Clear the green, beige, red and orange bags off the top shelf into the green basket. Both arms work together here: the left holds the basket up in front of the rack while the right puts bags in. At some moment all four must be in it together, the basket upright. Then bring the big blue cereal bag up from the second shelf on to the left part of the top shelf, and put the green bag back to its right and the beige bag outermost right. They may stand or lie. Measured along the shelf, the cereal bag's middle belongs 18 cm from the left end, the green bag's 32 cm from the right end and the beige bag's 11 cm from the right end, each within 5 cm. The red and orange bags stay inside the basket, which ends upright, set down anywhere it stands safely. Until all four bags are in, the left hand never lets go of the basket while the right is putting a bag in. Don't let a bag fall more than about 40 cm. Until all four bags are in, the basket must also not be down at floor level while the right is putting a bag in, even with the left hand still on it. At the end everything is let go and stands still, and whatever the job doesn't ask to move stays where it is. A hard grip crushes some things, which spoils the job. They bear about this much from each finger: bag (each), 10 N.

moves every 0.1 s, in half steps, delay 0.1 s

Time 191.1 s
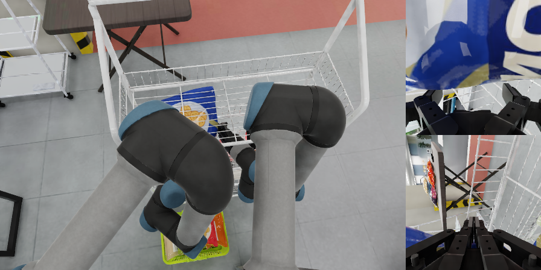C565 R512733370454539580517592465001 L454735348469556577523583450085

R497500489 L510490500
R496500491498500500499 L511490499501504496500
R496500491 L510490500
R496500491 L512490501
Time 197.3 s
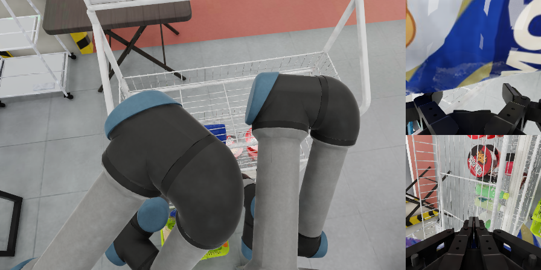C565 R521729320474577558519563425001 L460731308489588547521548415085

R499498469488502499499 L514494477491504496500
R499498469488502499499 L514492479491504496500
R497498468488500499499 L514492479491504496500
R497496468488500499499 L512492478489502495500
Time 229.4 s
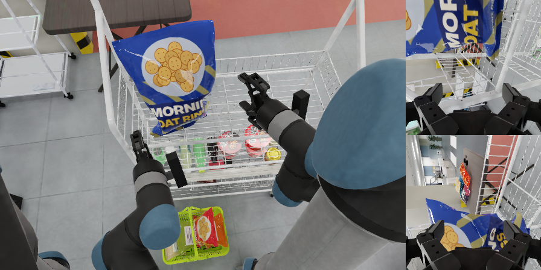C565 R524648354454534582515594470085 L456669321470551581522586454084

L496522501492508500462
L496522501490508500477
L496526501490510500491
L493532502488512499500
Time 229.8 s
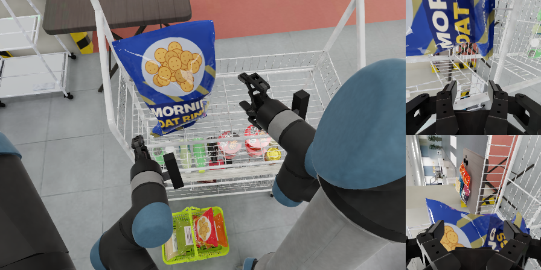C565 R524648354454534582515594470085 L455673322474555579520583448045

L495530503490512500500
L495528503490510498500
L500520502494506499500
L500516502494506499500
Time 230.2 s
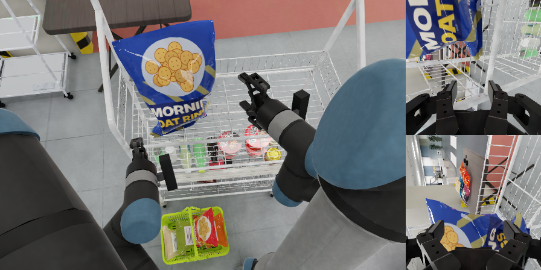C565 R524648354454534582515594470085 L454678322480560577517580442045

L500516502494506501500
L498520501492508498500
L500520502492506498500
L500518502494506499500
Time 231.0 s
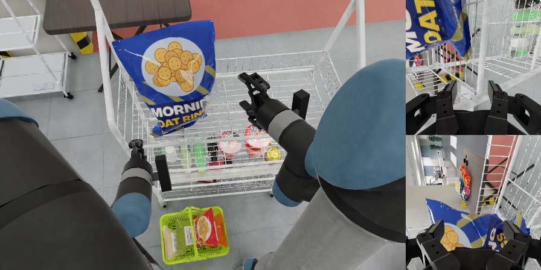C565 R524648354454534582515594470085 L453683322486566574512575435045

L501512502
L501510502496504499500
L502508500
L502506500
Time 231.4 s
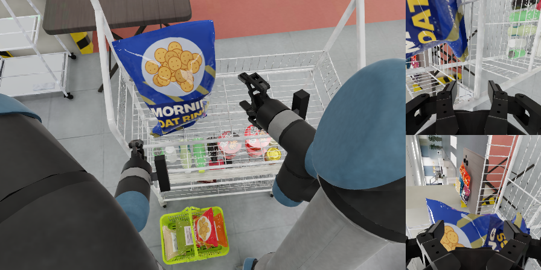C565 R524648354454534582515594470085 L452684322488567573511574433045

L502506500498502500500
L500508502
L501508502496502499500
L501508502
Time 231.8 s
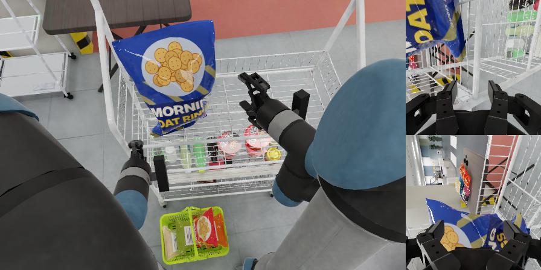C565 R524648354454534582515594470085 L452685322488568572511573432045

L502506500496502499500
L502506500
L502506500498504500500
L501508502
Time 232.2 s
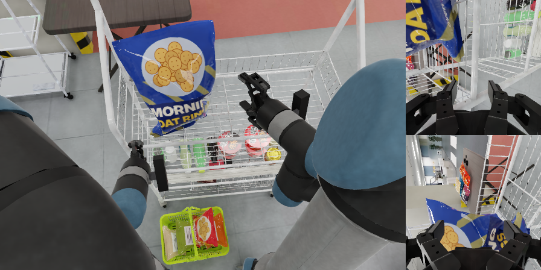C565 R524648354454534582515594470085 L452686322489570571510572431045

L501508502498504500500
L501508502
L502506500
L502504500
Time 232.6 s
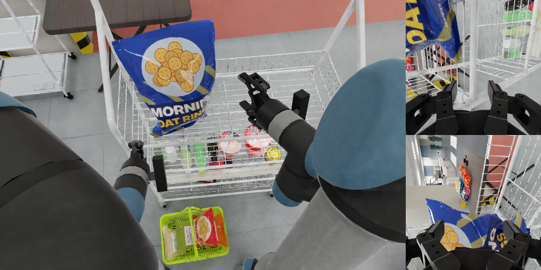C565 R524648354454534582515594470085 L452687323490570570509571430045

hold
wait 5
L500506508
L499512514
L499512512
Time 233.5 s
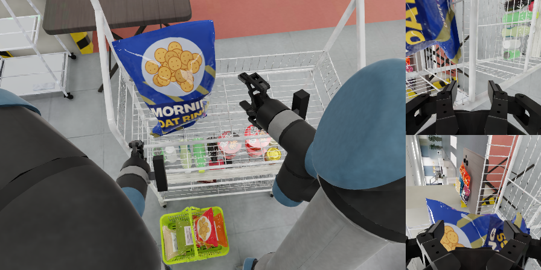C565 R524648354454534582515594470085 L452688323491570570509571430045

L498512510
L498510510
L497512514
L499512512
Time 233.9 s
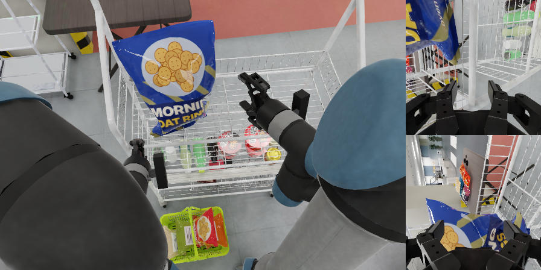C565 R524648354454534582515594470085 L452690325491570570509571430045

L500510510
L498508508
L498506508
L498508508
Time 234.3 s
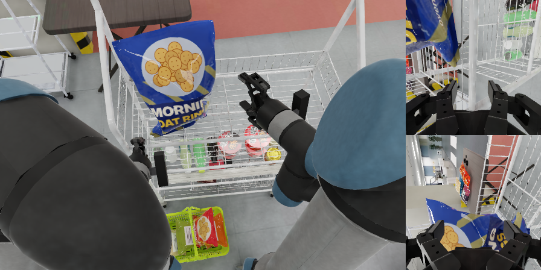C565 R524648354454534582515594470085 L451692327491570570509571430045

L498508508
L496508507
L497506505
L499504506
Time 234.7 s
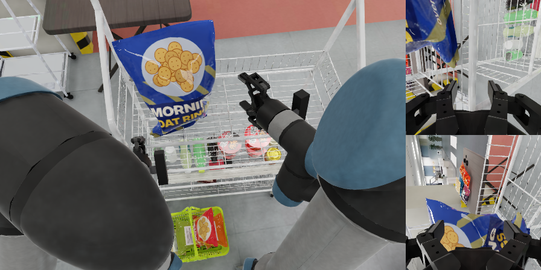C565 R524648354454534582515594470085 L451693329491570570509571430045

L499504506
L499504506
L497506503
L499504504
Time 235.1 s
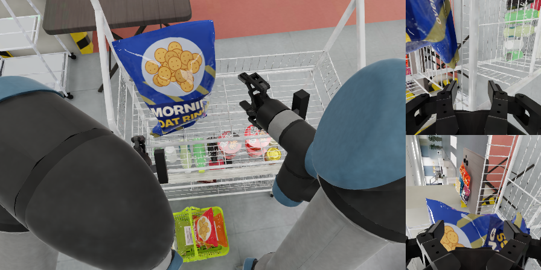C565 R524648354454534582515594470085 L451694330491570570509571430045

L499504504
L499504504
L497506503
L497504503
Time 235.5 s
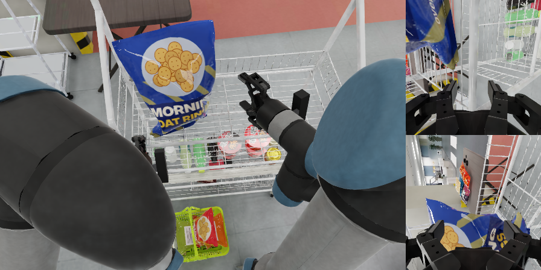C565 R524648354454534582515594470085 L451695330491570570509571430045

L497504503
L499504504
L499504504
L499502504
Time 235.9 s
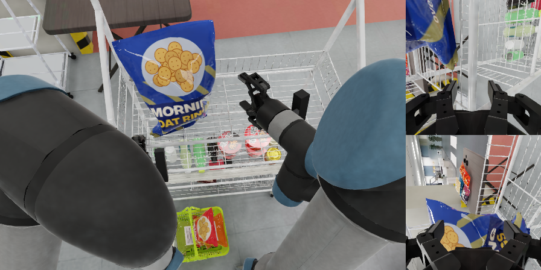C565 R524648354454534582515594470085 L451696331491570570509571430045

hold
hold
hold
hold
L498502500498500500460
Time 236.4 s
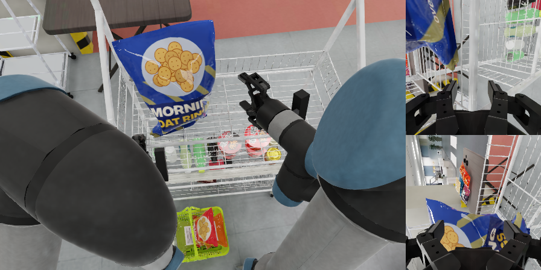C565 R524648354454534582515594470085 L451696331491570571509571430045

L498502500498500500460
L500500500498500500460
L500500500500500500470
L500500500500500500475
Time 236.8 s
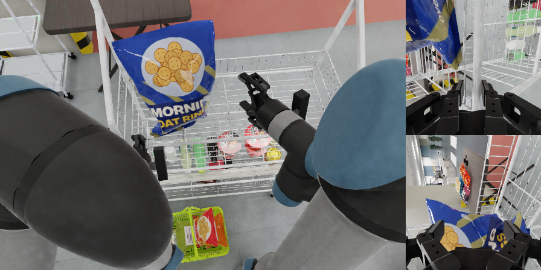C565 R524648354454534582515594470085 L451694332491570571510571431025

L500498498498500500475
L500496498498500500476
L502500499498500500480
L504486501498500500487
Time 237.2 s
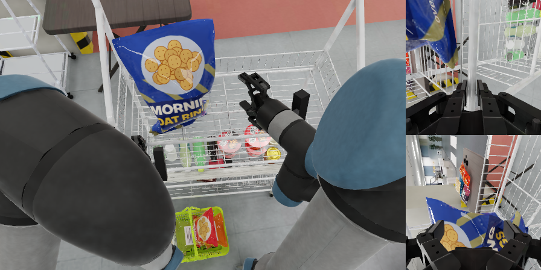C565 R524648354454534582515594470085 L450695332491570571509571431014

L502490500500500500487
L501490502502500499487
L501490504
L503488503
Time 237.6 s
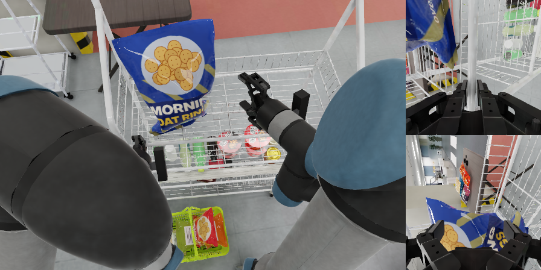C565 R524648354454534582515594470085 L450695331490571570509570430014

L501490502
L501490502
L503484503
L503484503
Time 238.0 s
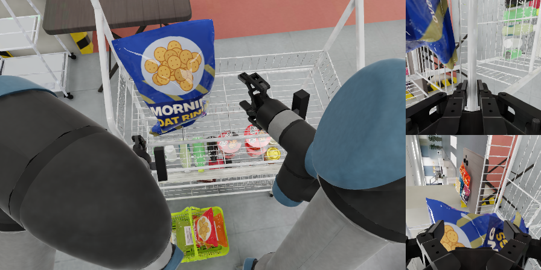C565 R524648354454534582515594470085 L450695331490571569508570429013

L504484501
L503486503
L502482507
L503484503
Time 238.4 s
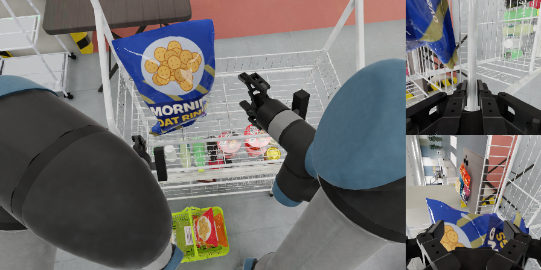C565 R524648354454534582515594470085 L450695331490571569508570429013

L503486503
L503482505
L504484501
L503484503
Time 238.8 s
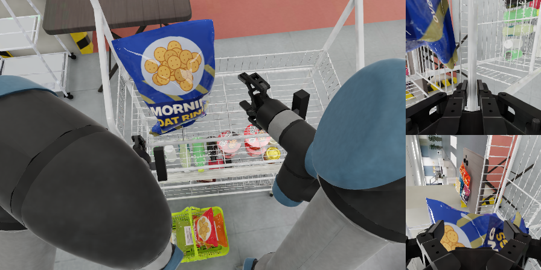C565 R524648354454534582515594470085 L450695331490571570508570429013

L504482501
L504486499
L505482497503500497486
L507482496503500497487
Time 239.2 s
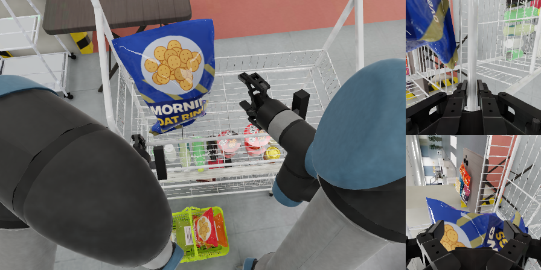C565 R524648354454534582515594470085 L450695332490571570508571430013

L505482495501500496487
L505484497501500496487
L507478496501500496485
L506482493501500496487
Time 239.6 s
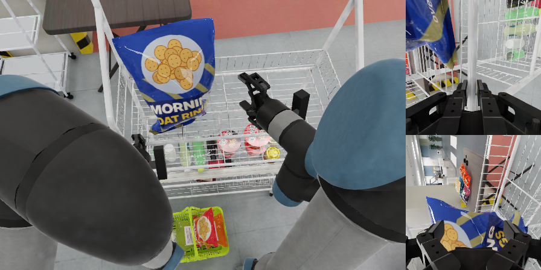C565 R524648354454534582515594470085 L450695332490571570508571430013

L505482497503498497487
L504478499503498497486
L505480497503498497487
L504480499503500497487
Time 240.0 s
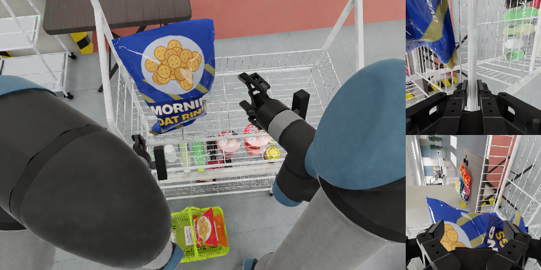C565 R524648354454534582515594470085 L450695332490571570508570429014

L505476503505500497486
L504480501503500497487
L504480501503500497487
L506474499503500497483
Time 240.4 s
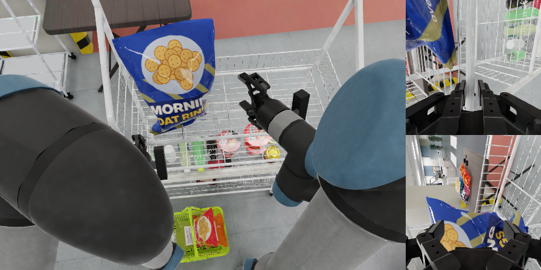C565 R524648354454534582515594470085 L450695332490571570509571430015

L505480495500500498487
L505482497500500498487
L506476493500500498486
L506478493500500498487
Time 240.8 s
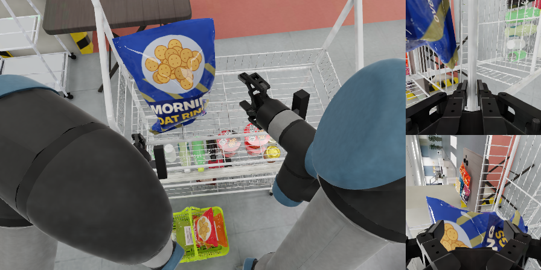C565 R524648354454534582515594470085 L450695333490570570509571430013

L505478495500500498487
L504476501503498497487
L500500500500500500490
L500500500
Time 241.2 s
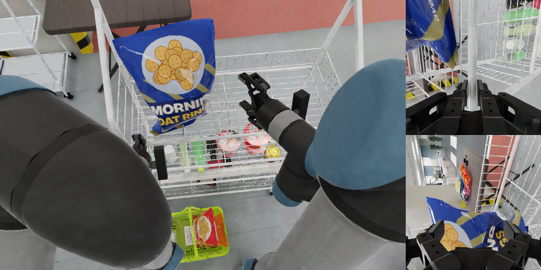C565 R524648354454534582515594470085 L450695332490571570509571430014

L502492500500500500486
L500496498500500500487
L498496508500500498487
L498496510502500499487
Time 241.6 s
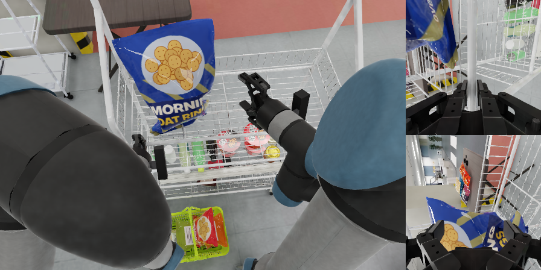C565 R524648354454534582515594470085 L450695332490571570508570429013

L500496508
L501496502
L502496500
L502496500
